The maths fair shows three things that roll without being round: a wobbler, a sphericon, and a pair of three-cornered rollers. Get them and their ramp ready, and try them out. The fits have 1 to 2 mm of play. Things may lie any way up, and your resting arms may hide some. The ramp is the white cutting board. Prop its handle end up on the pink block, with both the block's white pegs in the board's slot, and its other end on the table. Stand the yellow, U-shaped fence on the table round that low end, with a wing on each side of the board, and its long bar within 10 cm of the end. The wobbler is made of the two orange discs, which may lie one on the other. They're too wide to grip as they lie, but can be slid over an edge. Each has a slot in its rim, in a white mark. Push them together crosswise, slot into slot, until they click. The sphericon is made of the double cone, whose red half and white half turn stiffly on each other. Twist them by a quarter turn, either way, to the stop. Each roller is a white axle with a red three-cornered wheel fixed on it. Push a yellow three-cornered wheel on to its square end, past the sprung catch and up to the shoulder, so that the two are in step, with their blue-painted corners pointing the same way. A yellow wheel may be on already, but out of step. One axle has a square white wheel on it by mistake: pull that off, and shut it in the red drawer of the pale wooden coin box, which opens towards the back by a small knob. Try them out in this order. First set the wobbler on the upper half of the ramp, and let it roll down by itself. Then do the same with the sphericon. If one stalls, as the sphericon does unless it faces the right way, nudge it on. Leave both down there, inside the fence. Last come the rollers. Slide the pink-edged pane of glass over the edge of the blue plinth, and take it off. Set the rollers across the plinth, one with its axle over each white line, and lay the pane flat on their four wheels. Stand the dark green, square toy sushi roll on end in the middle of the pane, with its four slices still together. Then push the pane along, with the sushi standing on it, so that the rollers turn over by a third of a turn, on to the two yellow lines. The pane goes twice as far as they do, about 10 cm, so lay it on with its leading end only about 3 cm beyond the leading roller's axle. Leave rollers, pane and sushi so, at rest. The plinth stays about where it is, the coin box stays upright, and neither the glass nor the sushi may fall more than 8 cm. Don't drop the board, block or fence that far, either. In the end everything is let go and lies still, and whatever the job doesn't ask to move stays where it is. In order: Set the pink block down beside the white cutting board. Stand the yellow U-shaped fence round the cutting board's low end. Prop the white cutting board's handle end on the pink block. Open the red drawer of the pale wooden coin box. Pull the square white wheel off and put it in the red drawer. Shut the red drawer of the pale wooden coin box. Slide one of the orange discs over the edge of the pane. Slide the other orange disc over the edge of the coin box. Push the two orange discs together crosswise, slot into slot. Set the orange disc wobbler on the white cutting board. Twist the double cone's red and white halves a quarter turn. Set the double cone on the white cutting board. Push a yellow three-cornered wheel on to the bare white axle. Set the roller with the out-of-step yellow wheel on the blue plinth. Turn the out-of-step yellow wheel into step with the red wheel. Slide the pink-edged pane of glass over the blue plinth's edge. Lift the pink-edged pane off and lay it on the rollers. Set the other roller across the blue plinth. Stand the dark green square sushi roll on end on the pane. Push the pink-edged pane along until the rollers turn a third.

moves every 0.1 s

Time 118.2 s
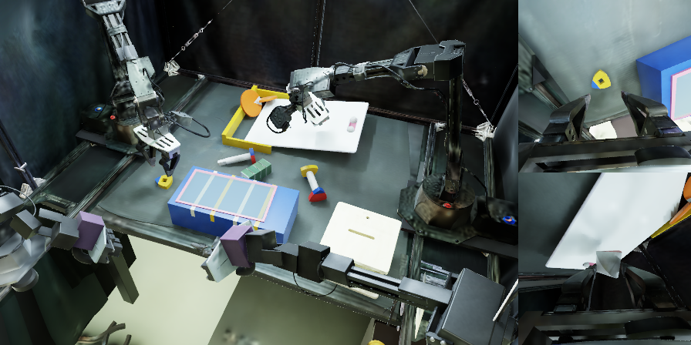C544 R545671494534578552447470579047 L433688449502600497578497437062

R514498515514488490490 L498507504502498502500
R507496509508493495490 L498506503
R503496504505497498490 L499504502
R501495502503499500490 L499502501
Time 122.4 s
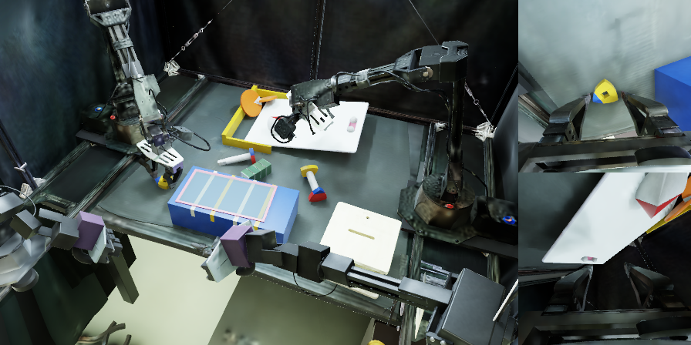C544 R546669491536571561440467573062 L432701450500600499580499440062

R493483497501498502500
R493483497501498502500
R493483497501498502500
R494486498501498502500
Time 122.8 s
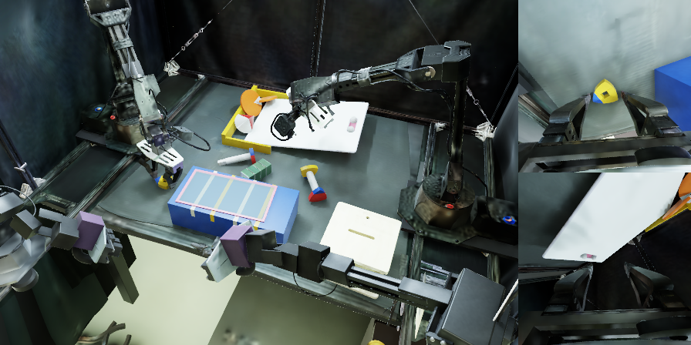C544 R546666491536570561440467573062 L432701450500600499580499440062

R494488499501498502500
R495490498
R495491498501498502500
R494491498501498502500
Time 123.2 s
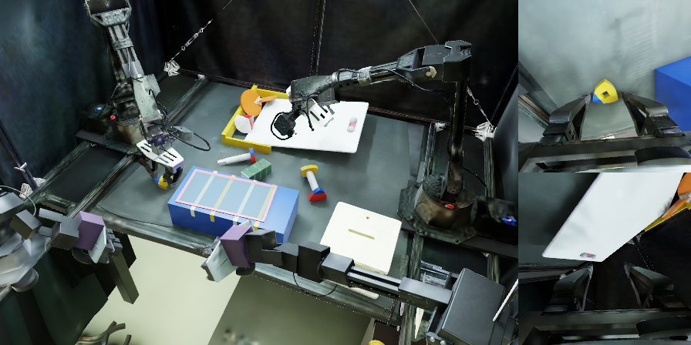C544 R546665490536570561440467573062 L432701450500600499580499440062

R494491498500498502500
R496493499
R497496500
R499498500
